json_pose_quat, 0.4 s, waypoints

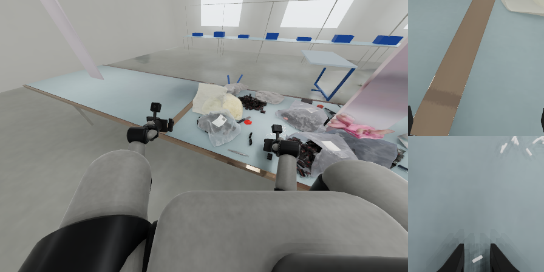R 501 -315 18, 70 -10 -70, -14 -99 0, 18. L 580 281 126, 88 -15 -44, -17 -99 0, 89. Base. Camera 62 58 534, 70 0 -71, 0 -100 0
{"right": {"position": [0.501, -0.315, 0.018], "rotation": [0.026, 0.921, -0.063, 0.385], "gripper": 0.018}, "left": {"position": [0.580, 0.281, 0.126], "rotation": [0.045, 0.847, -0.072, 0.525], "gripper": 0.089}, "base": [0.000, 0.000, 0.000]}

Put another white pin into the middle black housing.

{"right": {"position": [0.501, -0.315, 0.011], "rotation": [0.029, 0.922, -0.063, 0.382], "gripper": 0.019}, "left": {"position": [0.580, 0.281, 0.125], "rotation": [0.045, 0.847, -0.071, 0.525]}}
